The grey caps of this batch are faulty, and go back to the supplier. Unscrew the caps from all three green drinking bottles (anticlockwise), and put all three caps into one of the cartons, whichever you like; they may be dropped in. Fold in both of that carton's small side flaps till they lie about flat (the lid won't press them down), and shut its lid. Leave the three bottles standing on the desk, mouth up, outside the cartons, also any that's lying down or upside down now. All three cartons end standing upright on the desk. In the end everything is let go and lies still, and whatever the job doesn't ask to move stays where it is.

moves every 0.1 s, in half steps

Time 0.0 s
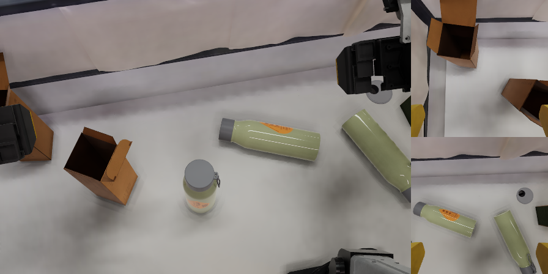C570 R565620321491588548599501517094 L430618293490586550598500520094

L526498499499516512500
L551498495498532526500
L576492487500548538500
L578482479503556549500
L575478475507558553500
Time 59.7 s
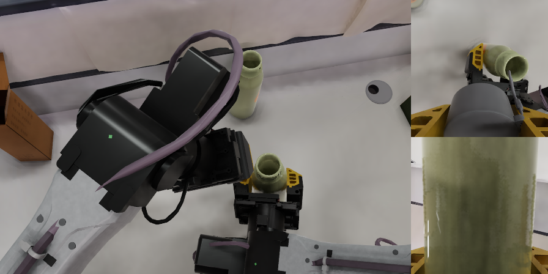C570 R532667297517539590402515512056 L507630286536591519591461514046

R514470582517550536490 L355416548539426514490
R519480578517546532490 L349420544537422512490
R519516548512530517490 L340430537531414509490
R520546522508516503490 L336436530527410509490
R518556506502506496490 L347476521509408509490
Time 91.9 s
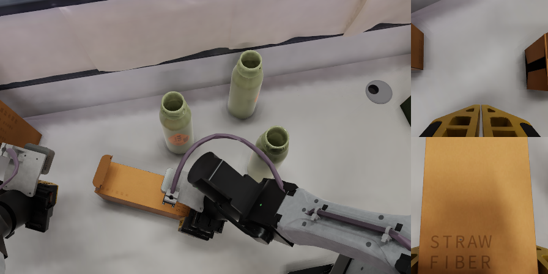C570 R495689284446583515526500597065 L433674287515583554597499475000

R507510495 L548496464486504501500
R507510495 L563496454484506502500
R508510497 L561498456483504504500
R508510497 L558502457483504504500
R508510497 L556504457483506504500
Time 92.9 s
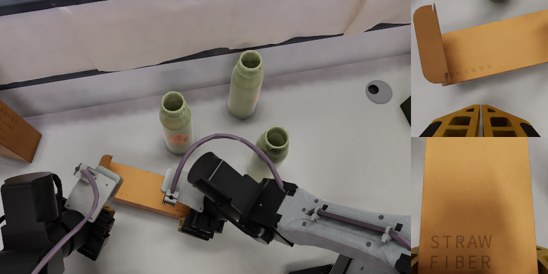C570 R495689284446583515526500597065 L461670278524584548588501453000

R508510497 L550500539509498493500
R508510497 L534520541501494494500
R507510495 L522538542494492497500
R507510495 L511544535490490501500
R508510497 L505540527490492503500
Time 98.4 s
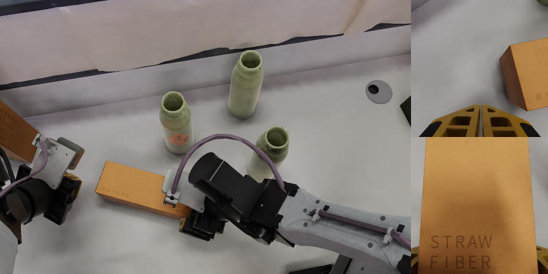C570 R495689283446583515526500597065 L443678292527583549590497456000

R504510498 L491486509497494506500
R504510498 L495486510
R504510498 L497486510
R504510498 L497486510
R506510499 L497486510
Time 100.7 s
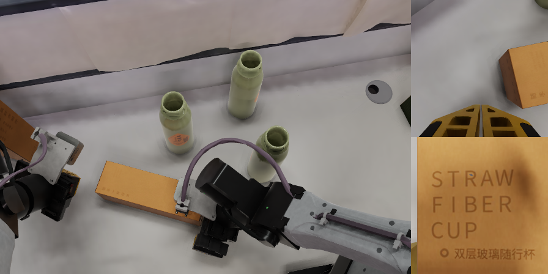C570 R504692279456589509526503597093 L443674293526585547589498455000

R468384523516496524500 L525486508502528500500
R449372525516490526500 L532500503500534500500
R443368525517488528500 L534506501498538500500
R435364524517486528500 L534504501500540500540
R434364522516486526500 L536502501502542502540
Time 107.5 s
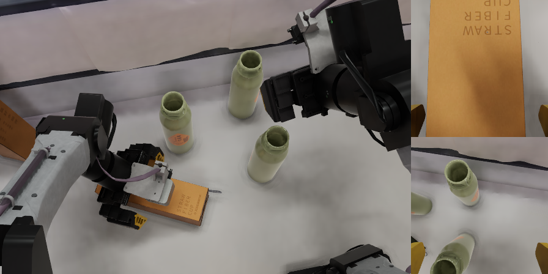C570 R539631319480584551593500536093 L479686286550585486474499403093

R500496500 L523544486494496499500
L515524491496496500500
L508512497
L504504500
L504504502
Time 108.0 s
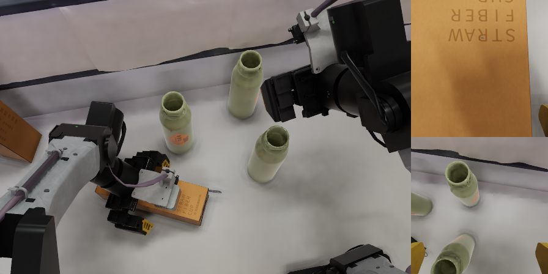C570 R539630319480583551593500536093 L481690285551585484475497403093

L504502502500498500483
L502502502500498500483
L502502502500498500491
L502502502
L502502504
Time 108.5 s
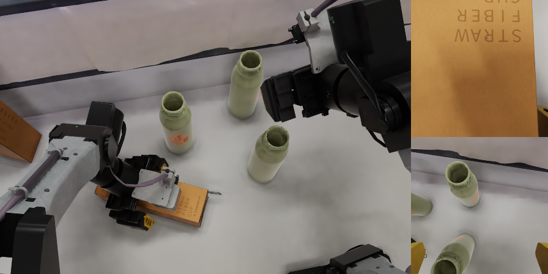C570 R539630319480583551593500536093 L481690285551585484475497403077

L502502504
L502502504502498500482
L502502504502498500482
L502502502502498502491
L502502502502498502493
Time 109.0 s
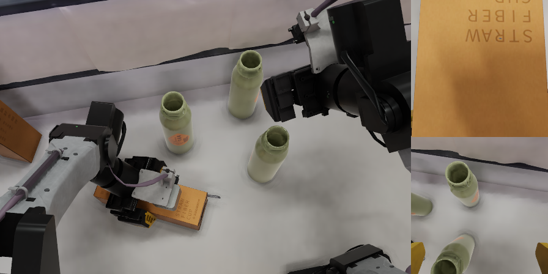C570 R539630319480583551593500536093 L481690285551585484475497403066

L502502502502498502493
L502502502502498502493
hold
L502502502502498500504
L501472508504498500490
L502440516506498501490
L492432521512500517504
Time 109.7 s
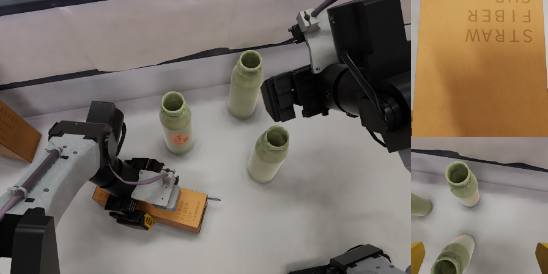C570 R539630319480583551593500536093 L481687284550584481475493403066

L481434534523504532500
L473448528526504545500
L465460525523502550500
L459464526525500553500
L457462528527498553500
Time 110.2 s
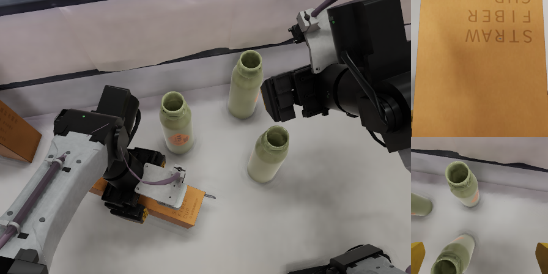C570 R539630319480583551593500536093 L478680286527595487471495404066

L455460528529498555500
L455456528529498555500
L455456528529496555500
L453456528531496553500
L455456528531496553500
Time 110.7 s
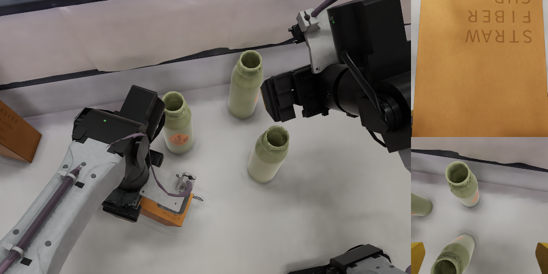C570 R539630319480583551593500536093 L472676286495600495469494405066

L455456528533496553500
L457460526533498553500
L456464524531498555500
L452468519529500557500
L450472517529500557500
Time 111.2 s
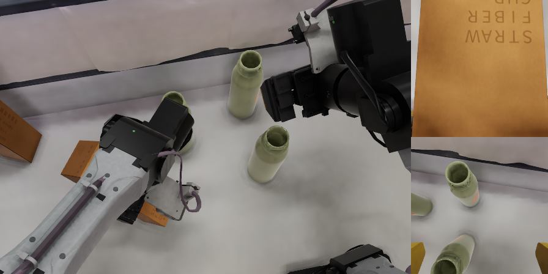C570 R539630319480583551593500536093 L468673287466594506467494406066

L450476519529502557500
L450478517526502559500
L452478521526504559500
L455474526531504557500
L459470528533508555500
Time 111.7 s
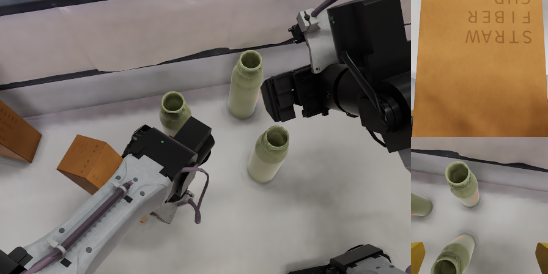C570 R539630319480583551593500536093 L462672288439578517465493407066

L465468529533510553500
L473470526526508541500
L479470526527508537500
L483472527527510535500
L486482523523510530500
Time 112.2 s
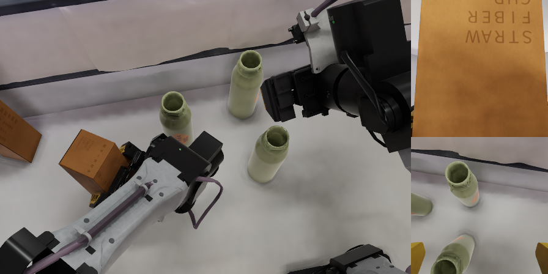C570 R539630319480583551593500536093 L459670291426561528461494408066

L490490521520508522500
L494494520519506516500
L496490518517504512500
L496488516515504510500
L497486514515504510500
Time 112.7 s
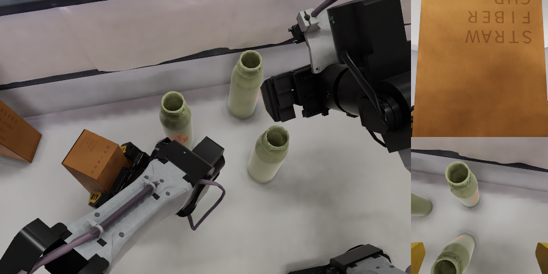C570 R539630319480583551593500536093 L458671292423557530460495408066

L497486514513504509500
L497486512513504507500
L497486512513504507500
L497486512511504507500
L497486514513504507500
L499486514513504507500
L499486514513504507500
L497486512511504507500
L497486512511504507500
L499486512511504507500
L497486512511504507500
L497486512511504507500
L497486512511504507500
L497486512511504507500
L497486512511504507500
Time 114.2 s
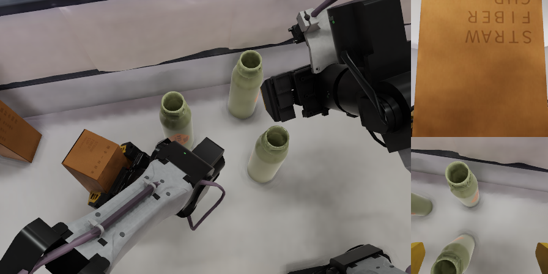C570 R539630320480583551593500536093 L458671292423555532460496409066

L499488512512504505500
L499490508510502505500
L500492504506500503500
L500494502
L500496502
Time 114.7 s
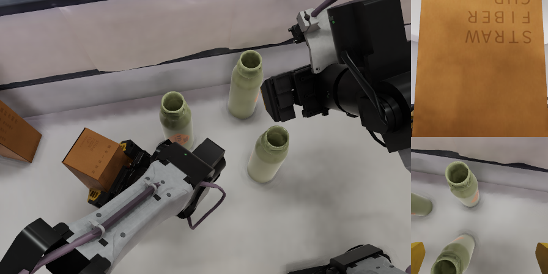C570 R539630320480583551593500536093 L458670293422552534459498409066

L500496502
L500496502
L496502504
L489510505502500502500
L489520505
L490526503
L488526501
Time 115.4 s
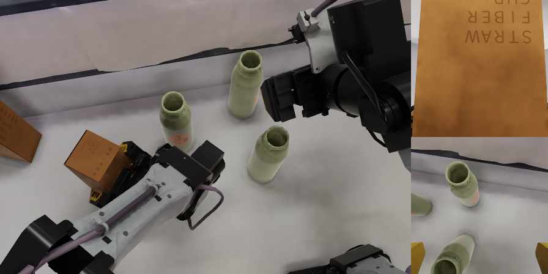C570 R539630320480583551593500536093 L457673294423552536458501409066

L488526501495498506500
L490516501
L490510501
L492510499
L492510497
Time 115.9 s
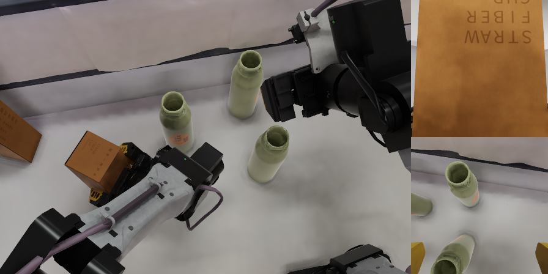C570 R539630320480583551593500536093 L457674294422550536458500409066

L492510497496498500529
L492510497496498500529
L492508497496498500517
L494508497
L494506497
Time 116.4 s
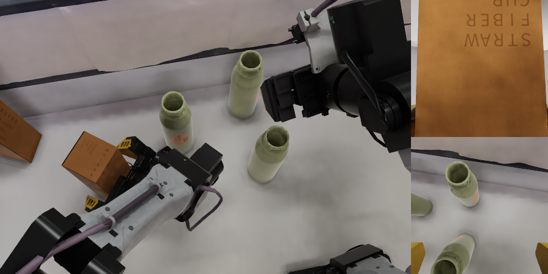C570 R539630320480583551593500536093 L457675294422550537458500409093

L494506499
L521488492496498496500
L548470487497498494500
L574452481503496490500
L588446478510494485500
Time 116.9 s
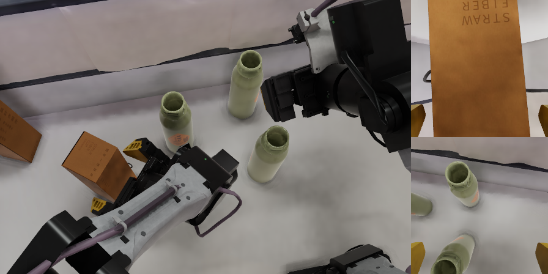C570 R539630320480583551593500536093 L463668291421549536455494411093

L576446487529484469500
L562448498549474452500
L547452511558468443500
L539448516562468438500
L530444519562466438500
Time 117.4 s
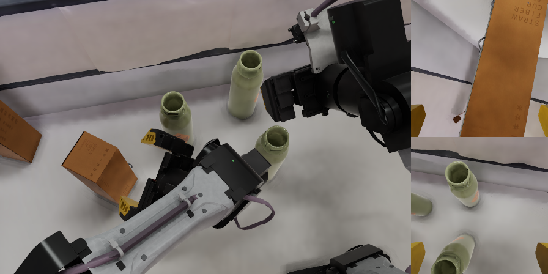C570 R539630320480583551593500536093 L473659292428555542467525409093

L526442521560466438500
L520442520558466437500
L514440519558466437500
L510436521558466439500
L504434522556464439500
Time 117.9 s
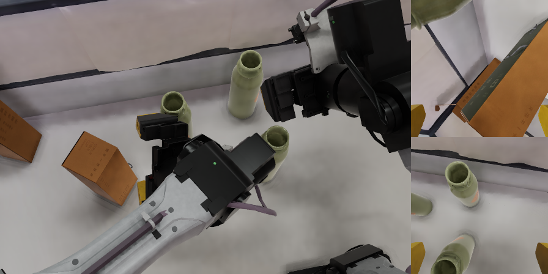C570 R539630320480583551593500536093 L477649296441561553501566425093

L498434522554462439500
L494434524554460439500
L488436523554458439500
L484438525554456441500
L476442524552454443500
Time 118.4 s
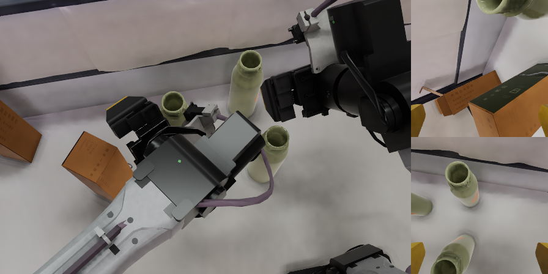C570 R539630320480583551593500536093 L475639300447561559540579454093

L471442525552452443500
L461448526552448445500
L455452528552446445500
L447462529551444449500
L443470531549442452500
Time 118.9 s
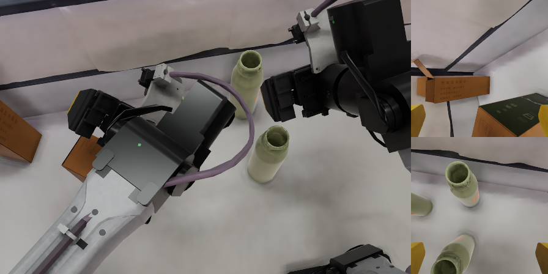C570 R539630320480583551593500536093 L467635306444559558570571495093

L437482530545440454500
L433492530544438456500
L429502527542438460500
L427514525540438462500
L423526523536436463500
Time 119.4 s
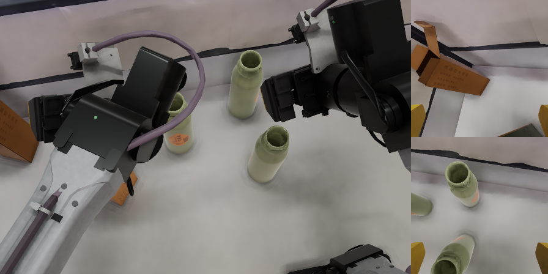C570 R539630320480583551593500536093 L451635311435558549576549542093

L420536518536436465500
L418542512535434467500
L417546506533434469500
L415550502533434471493
L413552502535434473493
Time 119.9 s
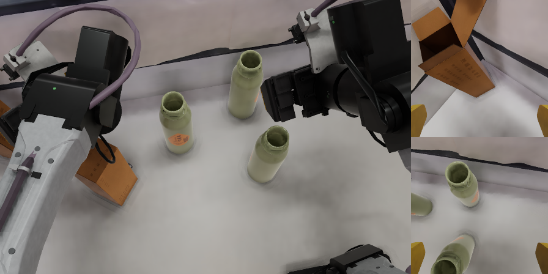C570 R539630320480583551593500536093 L433642313427561530555525580089

L418550496535436475500
L422548493532440479500
L438542492528450483500
L450536493524458484500
L472526495515474489500
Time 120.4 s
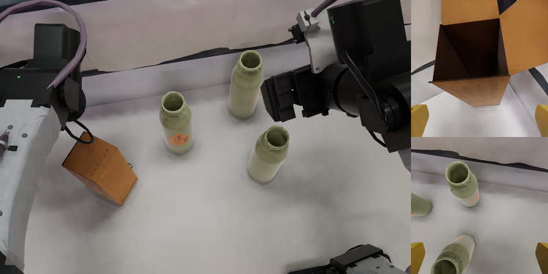C570 R539630320480583551593500536093 L419650311425564515525506597087

L486516499509486493500
L496510502505494494500
L496510502503496494500
L496510502
L496510502
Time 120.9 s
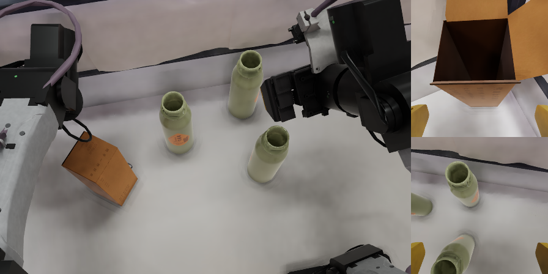C570 R539630320480583551593500536093 L419650311426565515522503598087

L494508501
L494508501
L496506502
L498504502
L498504502
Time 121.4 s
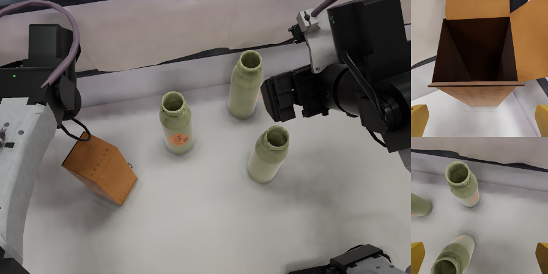C570 R539630320480583551593500536093 L418651311426566514521502598087

L498504502
hold
hold
hold
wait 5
L484510496502502502500
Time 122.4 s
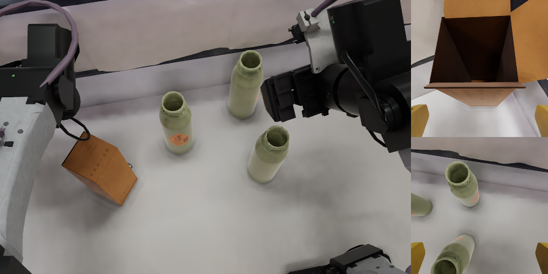C570 R539630320480583551593500536093 L418652312427566515520501598087

L471522493
L461536490496504502500
L458536494492506501500
L466526497492506499500
L472524497492506499500
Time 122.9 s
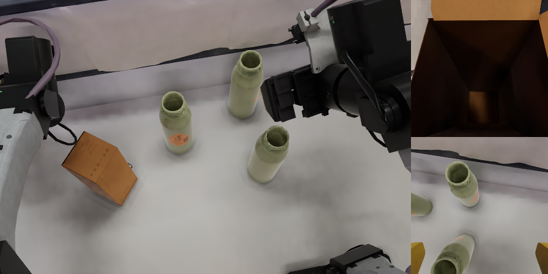C570 R539630320480583551593500536093 L409659312426566515519498598087

L486518499492506499500
L496514496490506499500
L502508496492506499500
L502504498494504501500
L502504496496504502487
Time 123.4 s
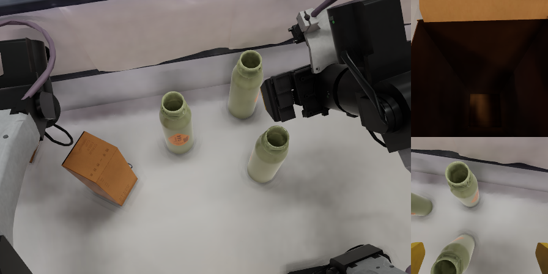C570 R539630320480583551593500536093 L408660312427566515520500598084

L502504496496504500487
L502502496496502500494
hold
hold
hold
L502500498496502502485
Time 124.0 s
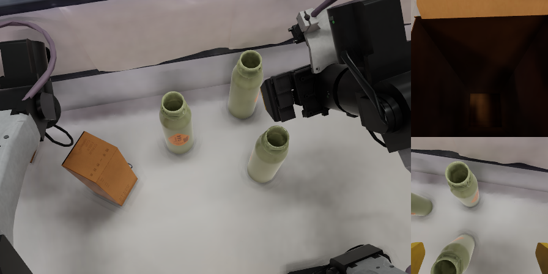C570 R539630320480583551593500536093 L408661312427566515521501598072

L502500498496502502485
L500500498498502502493
L500500498498502502495
L502500498498502502495
L502500498498502500495
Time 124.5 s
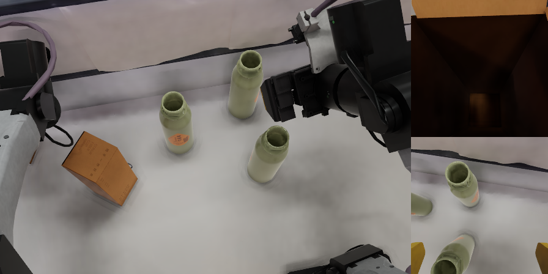C570 R539630320480583551593500536093 L408661312427566515521501598066

L500500498498502500505
hold
L506478503500498502500
L511458507502496504500
L519454512506488505500
L524458518509478507500
L530472519511472507500
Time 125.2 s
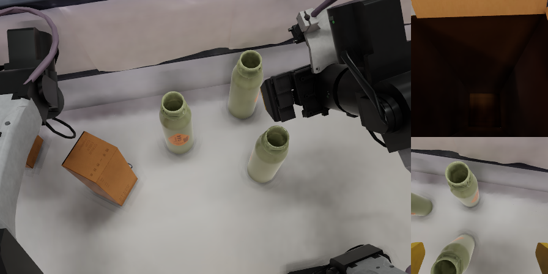C570 R539630320480583551593500536093 L411658311427568506515508599066

L530480519515468508500
L528486519519468508500
L526492519521468510500
L517508514517478510500
L507524509515486508500
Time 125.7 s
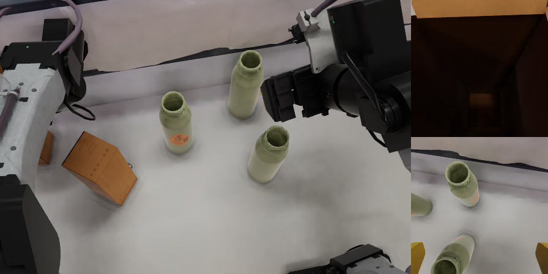C570 R539630320480583551593500536094 L417660312426567496499505600066

L501514506511494507500
L502506500505498507500
L502504498
L504504498
L504504498502498502523
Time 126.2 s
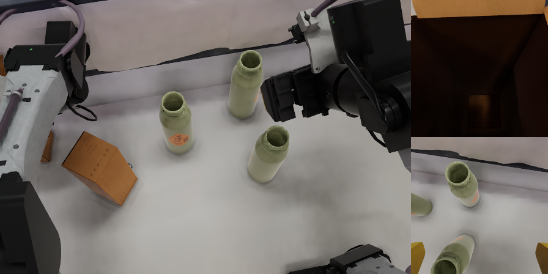C570 R539630320480583551593500536094 L416661313424565496497503600071

L504504498502498502523
L504502500502500502513
L504502500
L504502500
L504502500
L514484503
L524466504502500500500
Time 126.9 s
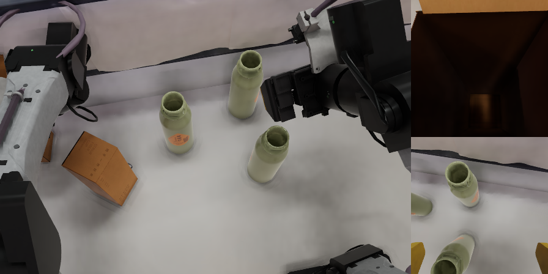C570 R539630320480583551593500536094 L417661312424565495496504600088

L535452507
L539446514508500499500
L541450508508506499500
L542454504508510499500
L538458498506512499500
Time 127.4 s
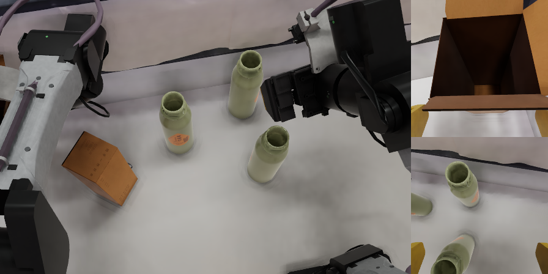C570 R539630320480583551593500536094 L424654312424565496500506600088

L535452495510512497500
L522452496512508497500
L512460497510504499500
L508470499508502499500
L508472501508502499500
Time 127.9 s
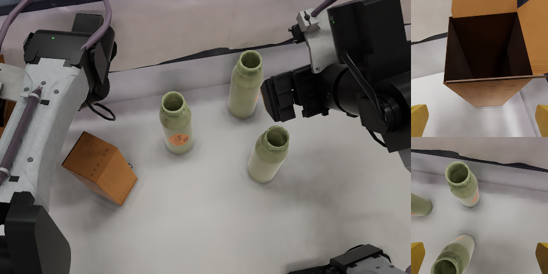C570 R539630320480583551593500536094 L427652311424565499503505600088

L508474503508502499500
L506474503508502499500
L508474503508502499500
L506472503508502499500
L508472503508502499500
L508474503508502499500
L508474503508502499500
L506474503508502499500
L508474503508502499500
L508474503508502499500
L506474503508502499500
L508474503508502499500
L508474503508502499500
L508474503508502499500
L506474503508502499500
L506474503508502499500
L506478503508502499500
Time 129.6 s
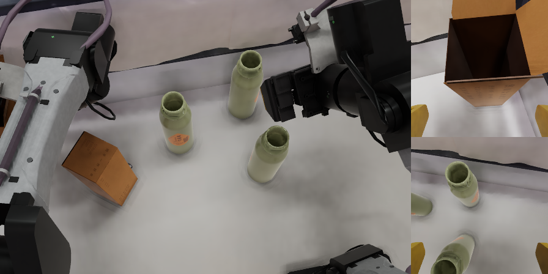C570 R539630320480583551593500536094 L427651311425566500503504600088

L506478501508502499500
L506478501508502499500
L504478500508502499500
L504480500506502499500
L504480500506502499500
L504480500506502499500
L504480500506502499500
L504480500506502501500
L504480502506502501500
L504482502506502501500
L502484500
L502484500
L502484500
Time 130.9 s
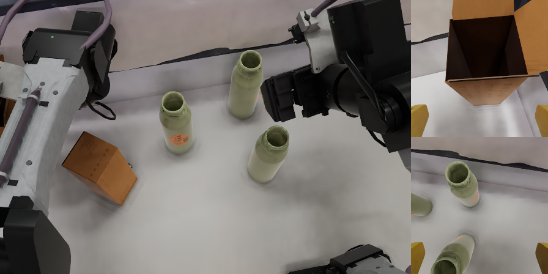C570 R539630320480583551593500536094 L427650311425566500504503600088

L502484500
L502484500
L502486500
